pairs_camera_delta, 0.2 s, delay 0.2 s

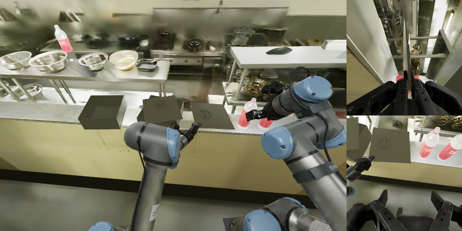R 383 16 726, 0 28 96, 100 -2 1, 87. L 171 65 1064, 64 -46 61, 10 -74 -67, 5. Camera 933, 0 -70 -71

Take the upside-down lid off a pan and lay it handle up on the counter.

L: position x=+21 y=+56 z=+85 rotation rx=+5.7 ry=+1.4 rz=-8.9 grip=-5
